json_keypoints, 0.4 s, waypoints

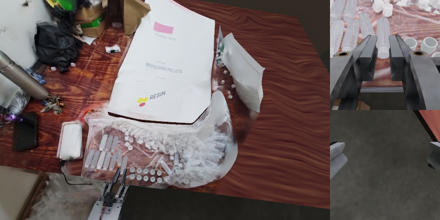R 312 -482 148, 29 -4 -96, 60 -77 21, 83. L 579 -25 34, 82 -17 -55, -20 -98 0, 13. Camera 527 -132 651, 46 -12 -88, -8 -99 9
{"right": {"points": [277.1, -477.2, 262.5, 281.3, -441.9, 137.0, 342.6, -521.2, 158.7]}, "left": {"points": [480.3, -4.8, 100.2, 575.3, -41.0, 34.3, 581.8, -8.2, 34.2]}}

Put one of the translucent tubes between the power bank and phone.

{"right": {"points": [276.2, -475.6, 261.3, 280.5, -440.2, 135.8, 341.8, -519.6, 157.4]}, "left": {"points": [476.8, 2.8, 124.6, 573.0, -30.4, 59.6, 578.3, -3.4, 59.4]}}
